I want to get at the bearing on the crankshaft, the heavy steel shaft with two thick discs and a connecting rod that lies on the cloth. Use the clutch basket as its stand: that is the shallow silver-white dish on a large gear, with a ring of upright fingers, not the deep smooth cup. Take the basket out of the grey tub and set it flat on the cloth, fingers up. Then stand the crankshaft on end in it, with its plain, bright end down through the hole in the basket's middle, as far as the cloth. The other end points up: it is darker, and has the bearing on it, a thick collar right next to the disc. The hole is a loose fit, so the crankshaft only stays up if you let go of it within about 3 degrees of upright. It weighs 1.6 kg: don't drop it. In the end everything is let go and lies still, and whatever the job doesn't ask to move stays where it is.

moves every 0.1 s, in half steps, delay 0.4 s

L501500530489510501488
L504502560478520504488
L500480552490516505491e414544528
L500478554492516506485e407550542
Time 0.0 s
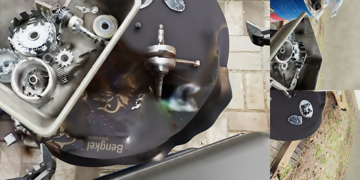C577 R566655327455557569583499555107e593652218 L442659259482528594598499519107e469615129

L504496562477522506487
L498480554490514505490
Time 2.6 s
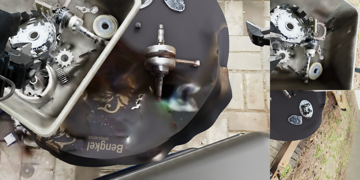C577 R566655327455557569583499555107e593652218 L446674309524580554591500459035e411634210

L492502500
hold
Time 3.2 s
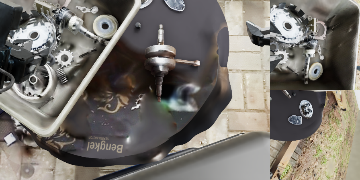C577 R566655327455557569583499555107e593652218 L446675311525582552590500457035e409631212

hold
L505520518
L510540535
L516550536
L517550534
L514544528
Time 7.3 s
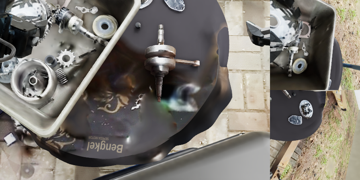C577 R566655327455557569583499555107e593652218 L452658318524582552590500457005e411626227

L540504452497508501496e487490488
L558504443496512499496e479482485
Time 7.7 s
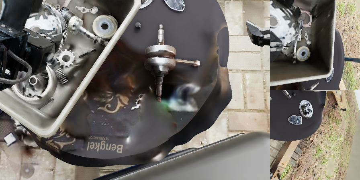C577 R566655327455557569583499555107e593652218 L460657310526582551588501452005e410626225

L540502454499508504496
L556504442497512501496e478474495
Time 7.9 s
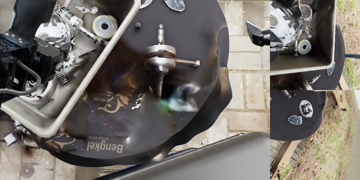C577 R566655327455557569583499555107e593652218 L466657305529582549586500449005e409626224

L533506462499508502496e474466496
L526504462499508504496
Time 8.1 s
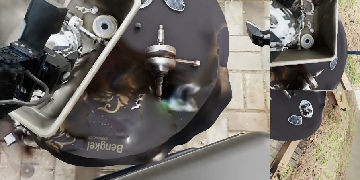C577 R566655327455557569583499555107e593652218 L469657301529583548585501448005e408625224

L537502455499508504496
L554504441497512501496
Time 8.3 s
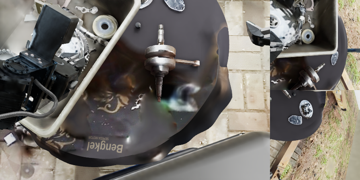C577 R566655327455557569583499555107e593652218 L474657296530583547584501445005e407624223

L537504461497508501496e496488507
L537504463497508501496e495488509
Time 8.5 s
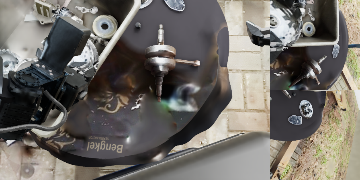C577 R566655327455557569583499555107e593652218 L477657293531583547582501443005e405621223

L539502456499508504496
L552502441499512502496
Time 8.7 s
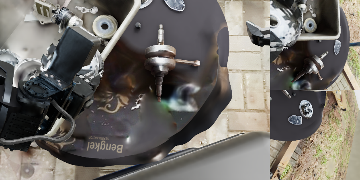C577 R566655327455557569583499555107e593652218 L481657288531583545581502441005e405621223

L538502459500508500496
L535514463497508501496
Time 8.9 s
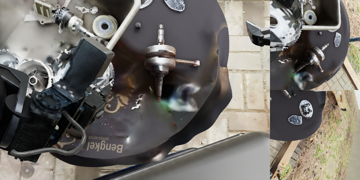C577 R566655327455557569583499555107e593652218 L485657284532584544579502439005e405621224

L540524454497510503496
L548526446496512501496
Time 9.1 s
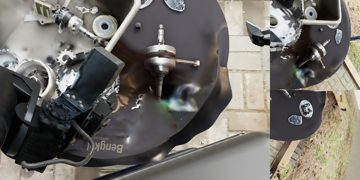C577 R566655327455557569583499555107e593652218 L489657280532584543578503437005e405620225

L537542455498510499496
L529560467497508501496
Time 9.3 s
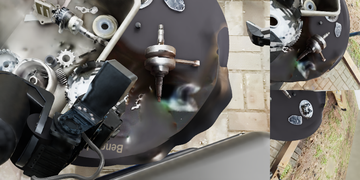C577 R566655327455557569583499555107e593652218 L492657276533584543576503435005e407622226

L524560463496508501496e514528481
L517564474496506501496
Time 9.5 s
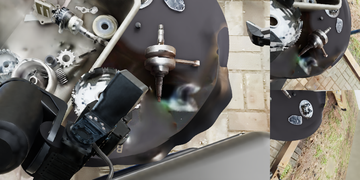C577 R566655327455557569583499555107e593652218 L496659272534585541574503433005e408624226

L507572485
L502572486
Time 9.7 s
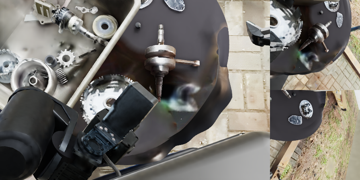C577 R566655327455557569583499555107e593652218 L499663269534584542572504431005e410627225

L500566485
L499558489
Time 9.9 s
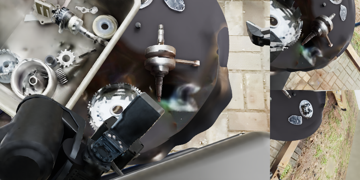C577 R566655327455557569583499555107e593652218 L502669267536584540571504429005e412630223

L499550489
L499540489
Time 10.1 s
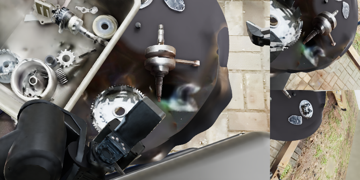C577 R566655327455557569583499555107e593652218 L502675267536584540570505429005e413632220

L499532491
L498528493
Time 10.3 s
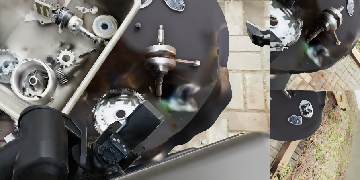C577 R566655327455557569583499555107e593652218 L503681266536584540570504429005e413633218

L498524493
L499522491
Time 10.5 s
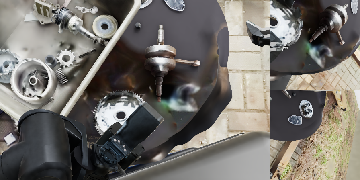C577 R566655327455557569583499555107e593652218 L503685266535585540570504429005e413634216

L498520493
L500520494
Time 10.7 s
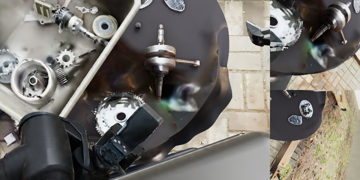C577 R566655327455557569583499555107e593652218 L503687266536585540570504429005e413634215

L500522494
L500518492
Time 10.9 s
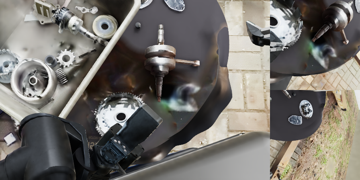C577 R566655327455557569583499555107e593652218 L502689266535585540570504429005e413634215

L499512491498502499528
L498508493498502499528
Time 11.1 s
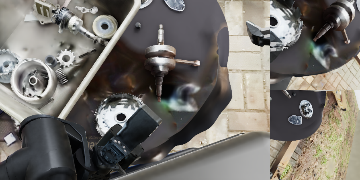C577 R566655327455557569583499555107e593652218 L502690266535585539570504429005e413635214

L499508489497502501522
L499508491497502501506
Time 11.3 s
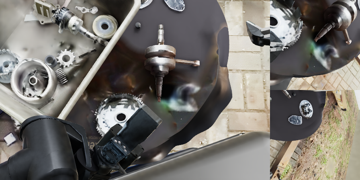C577 R566655327455557569583499555107e593652218 L503692266535585540570504429005e413635214

L499508491
L500506494
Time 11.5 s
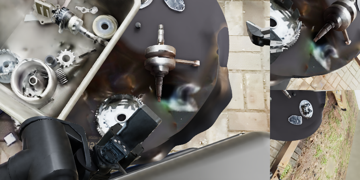C577 R566655327455557569583499555107e593652218 L503692266536584540570504429018e413635214

L497504495
hold
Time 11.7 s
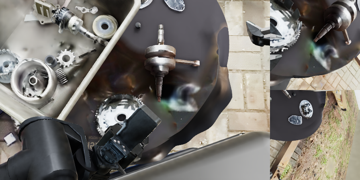C577 R566655327455557569583499555107e593652218 L502692266536584540570504429031e413634214

hold
hold
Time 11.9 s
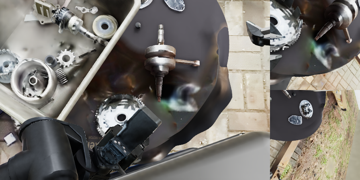C577 R566655327455557569583499555107e593652218 L503692266536585539570503428032e413634214

hold
hold
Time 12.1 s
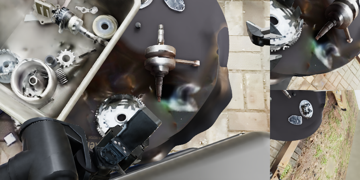C577 R566655327455557569583499555107e593652218 L503692265536585539570503428032e413634214

R490504497500486492500 L496470499
R479510493498474485500 L494440498
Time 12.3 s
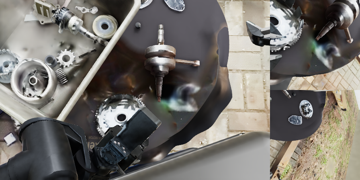C577 R566655327455557569583499555107e594652218 L502693265536585539570503428032e412634214

R483512493498478487500 L496446507
R483512493498476487500 L484450505506500495500
R478514489497470482500 L471444493506502494500
R485510493498480487500 L475456499506500495500
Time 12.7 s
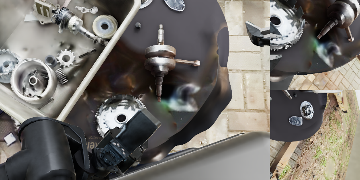C577 R564656327453559566580496560107e596651219 L502690264536586537569502428032e412634214

R485510493497480489500 L468464494506502495500
R480512492498474487500 L454460486507504492500
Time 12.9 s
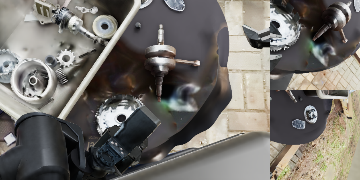C577 R562656326451561562575493566107e601649221 L501684264537585538569502428032e411632214

R485508493500478487500 L454464488508502494500
R483510493498478485500 L453470483506502494500
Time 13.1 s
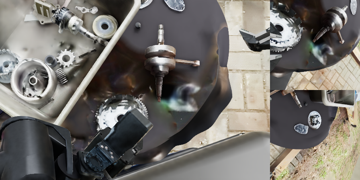C577 R561657326449564557568490573107e606648223 L498680263539584539569502427032e407629212

R480512492499472483500 L448470478507504492500
R483508495500476487500 L447476481506502495500
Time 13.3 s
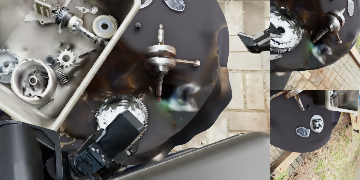C577 R559659325447567552562488578107e609646225 L495676262542582540568501426032e403625209

R485508495498478487500 L447484475504502493500
R479510493498472485500 L441484475507504490500
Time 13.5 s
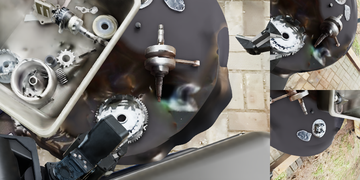C577 R557659324446569548555485582107e613644227 L491673261544580542567502426032e398618202

R482506497500478487500 L448496471502502494500
R485508495498478487500 L450504472502502494500
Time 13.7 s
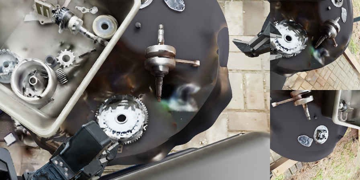C577 R555660323446572543546483587107e617641231 L485670259547577543566502425032e393609194

R479508493499472483500 L441504473505504489500
R484506497500478485500 L443512474
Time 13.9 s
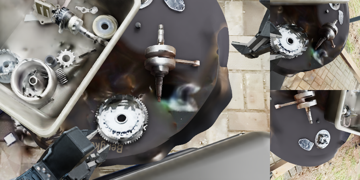C577 R554661322446575538538482591107e620639234 L481667258551574545565502424032e391599187

R484506497500478487500 L443514474502500494500
R481508494498472485500 L441506475507504490500
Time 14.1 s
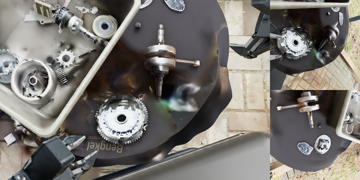C577 R552662322447578533530481593107e622637238 L476666255553571545564501423032e390589181

R486506498500478487500 L441516473502500494500e506454495
R484506499500476485500 L473510487e501478504
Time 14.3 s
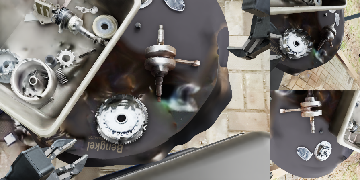C577 R550663321448581528520480596107e624634242 L470666253556569546563501422032e391580177

R479510493499468483500 L495504496
R476510495500464479500
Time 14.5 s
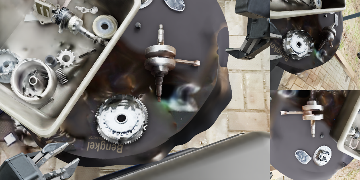C577 R548664320450583523511480597107e626631246 L466666251560565547561501421032e392575175

R476508497500466479500
R473506498500464479500
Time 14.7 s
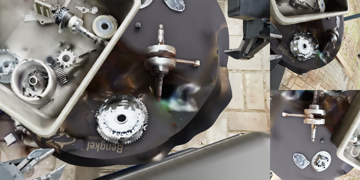C577 R546665319452586519502480598107e627629251 L461667249561564547562500421032e392571174

R473506498500464481500
R475508499500466481500
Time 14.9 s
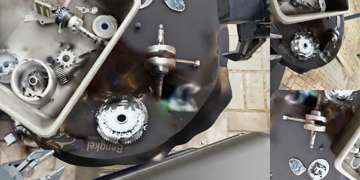C577 R544666318456589512489481598107e627626256 L461668249561564547561499421032e392571174

R473508498502466482500
R470508497502464482500
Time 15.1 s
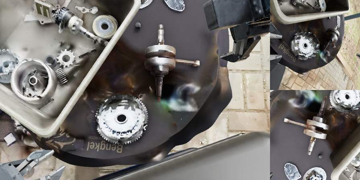C577 R542668317461592506475483595107e626624262 L461668249561564547561499421032e392571174

R470508497500464481500
R471508497500466481500
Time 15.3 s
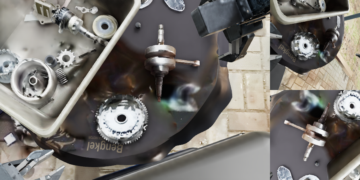C577 R540669316467595501462486592107e624623267 L461668249561564547561500421032e392571174

R470506497500466481500e461486551
R470508495500464481500e461480553
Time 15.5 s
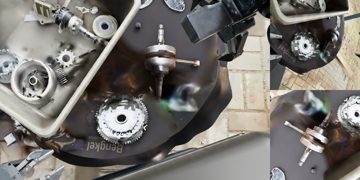C577 R537670315474597497450489586107e621622271 L461668249561564547561500421032e392571174

R473506500500464481500
R473506498500464481500
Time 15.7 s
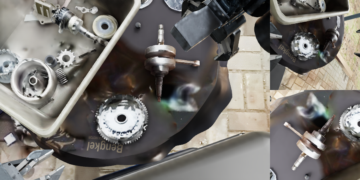C577 R535671314482598494439494579107e617623275 L461668249561564547562500421032e392571174

R470508497500466481500
R470508495500466481500e450476547
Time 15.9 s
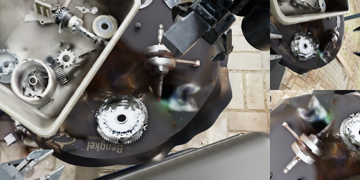C577 R532673313490599491429499571107e613622279 L461668249561564547562500421032e392571174

R470508495500464481500e449468549
R474504502502464480500
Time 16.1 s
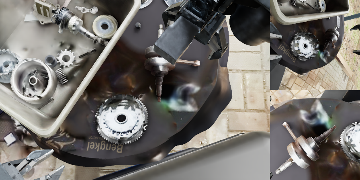C577 R530674313498599490421505561107e609621284 L461668249561564547562500421032e392571174

R471506499500464481500
R480504498499480489500
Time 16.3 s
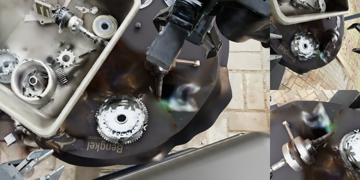C577 R527675312506599489415511551107e604621287 L461668249561564547562500421032e392571174

R484504499501482490500e468468530
R486506498500478487500e463460532
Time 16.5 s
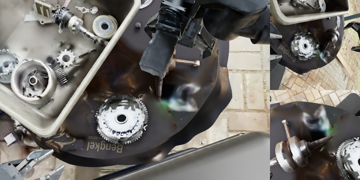C577 R525676311515598490410518540107e599618291 L461668249561564547562500421032e392571174

R484502503502478486500
R488498505502488492500
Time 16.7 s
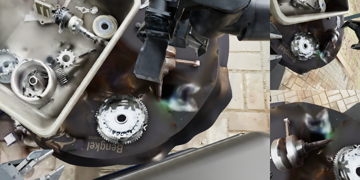C577 R523677310521597491407523529107e594617294 L461668249561564547562500421032e392571174

R492502500500490494500
R492502500500488494500e475464519
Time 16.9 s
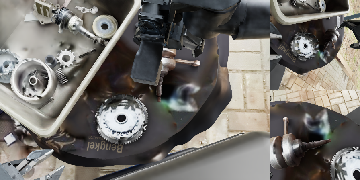C577 R521678310525596492406527523107e591615296 L461668249561564547562500421032e392571174

R488504498500486494500e469456524
R491498508503486490500
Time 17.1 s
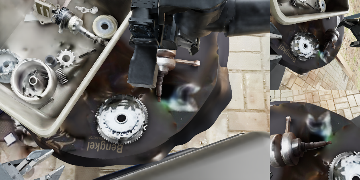C577 R520678310530595494406530517107e588613298 L461668249561564547562500421032e392571174

R491498503500486492500
R492502500500490494500
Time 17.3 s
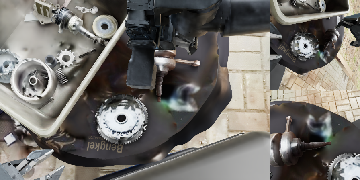C577 R519679309532595495406532514107e586612299 L461668249561564547562500421032e392571174

R496500501e486474510
Re493474510
